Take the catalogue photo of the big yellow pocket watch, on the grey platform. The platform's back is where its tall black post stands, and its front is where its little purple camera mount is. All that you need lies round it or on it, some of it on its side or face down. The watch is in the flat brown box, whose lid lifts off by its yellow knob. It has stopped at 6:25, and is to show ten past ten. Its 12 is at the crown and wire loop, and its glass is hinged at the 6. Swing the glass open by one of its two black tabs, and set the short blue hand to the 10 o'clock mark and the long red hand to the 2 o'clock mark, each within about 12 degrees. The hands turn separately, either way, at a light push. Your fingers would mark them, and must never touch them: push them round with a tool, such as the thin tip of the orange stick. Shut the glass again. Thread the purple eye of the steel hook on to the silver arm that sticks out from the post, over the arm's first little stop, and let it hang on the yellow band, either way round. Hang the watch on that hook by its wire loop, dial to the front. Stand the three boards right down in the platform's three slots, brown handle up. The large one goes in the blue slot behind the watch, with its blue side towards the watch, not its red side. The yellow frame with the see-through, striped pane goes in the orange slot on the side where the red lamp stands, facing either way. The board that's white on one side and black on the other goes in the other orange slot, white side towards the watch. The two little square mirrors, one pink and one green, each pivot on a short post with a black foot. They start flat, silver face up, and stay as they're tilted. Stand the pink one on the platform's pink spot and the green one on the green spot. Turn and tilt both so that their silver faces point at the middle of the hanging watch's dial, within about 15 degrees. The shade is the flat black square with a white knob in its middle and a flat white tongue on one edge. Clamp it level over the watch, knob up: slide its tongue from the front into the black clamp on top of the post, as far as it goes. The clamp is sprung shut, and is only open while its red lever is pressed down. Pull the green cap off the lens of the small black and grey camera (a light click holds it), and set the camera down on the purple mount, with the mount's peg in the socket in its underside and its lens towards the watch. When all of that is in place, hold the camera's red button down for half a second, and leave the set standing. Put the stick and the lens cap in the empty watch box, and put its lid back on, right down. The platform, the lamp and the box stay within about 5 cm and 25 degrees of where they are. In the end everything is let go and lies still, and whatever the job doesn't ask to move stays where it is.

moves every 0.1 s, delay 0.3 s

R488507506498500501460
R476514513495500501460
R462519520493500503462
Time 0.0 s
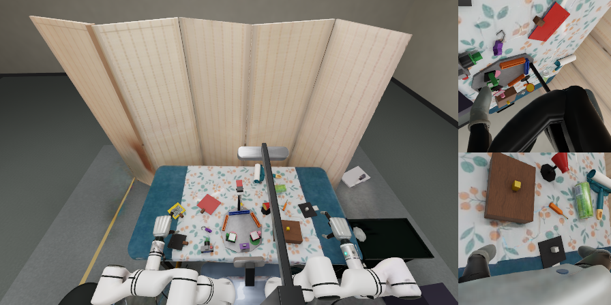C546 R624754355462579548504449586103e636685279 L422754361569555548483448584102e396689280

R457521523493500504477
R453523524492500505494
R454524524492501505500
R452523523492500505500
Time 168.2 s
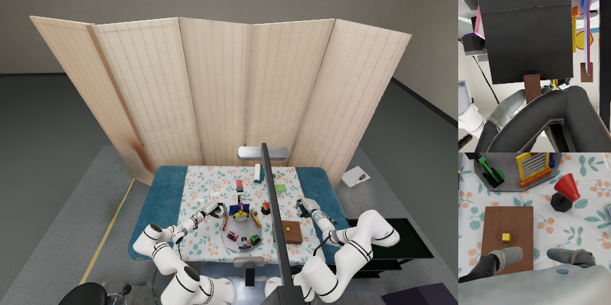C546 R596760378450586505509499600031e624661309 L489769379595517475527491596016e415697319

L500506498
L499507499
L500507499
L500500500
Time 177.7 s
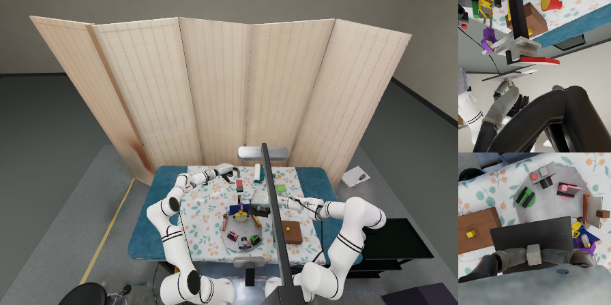C546 R532732368496600498405497530016e603641315 L506722407578546459553484583039e437662332

R484502503501493499490
R487501502501495499490
R494501502
R498500502
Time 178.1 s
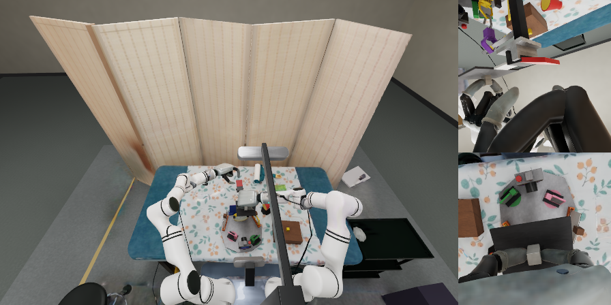C546 R517734369498600499401499511016e593644324 L506722407578546459553484583039e437662332

R501500502
hold
hold
R500503505502500499490 L500505496
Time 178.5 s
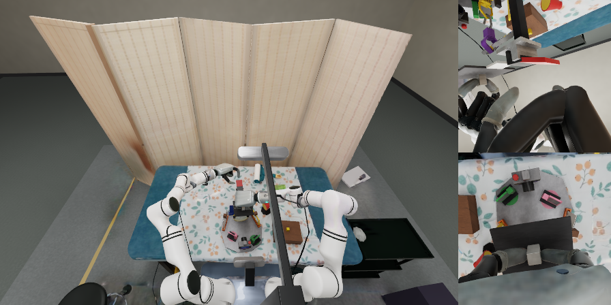C546 R514734369499600499400499507016e591645326 L506722407578546459553484583039e437662332

R500506507503499499490 L500509493501500501500
R500504505 L501511492
R500501502 L501509493
L500511497
L500511501
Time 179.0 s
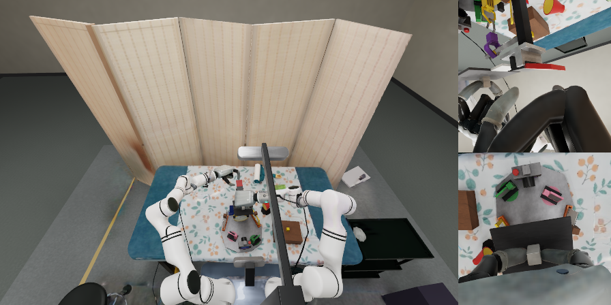C546 R514735371500600502400500506016e591645327 L506725406578548459554483583039e436662332

L501507501
L501505501
L501506502
L500508502
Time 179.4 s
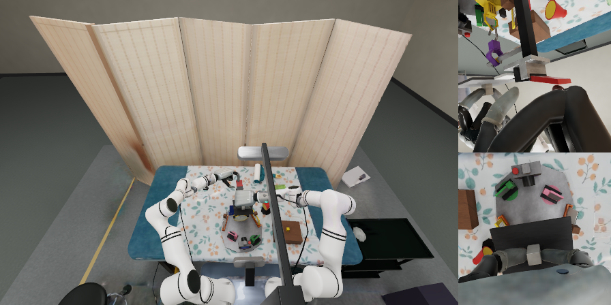C546 R514735371500600502400500506016e591646327 L506729405578548459553484583040e435664332

L500507501
L500507500
L499508500
L499508500
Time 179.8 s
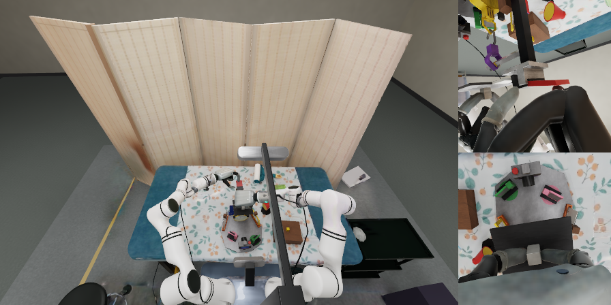C546 R514735371500600502400500506016e591646327 L506731406578547459554483583040e436667333

L499506500
L499504499
L499503499
L499503499
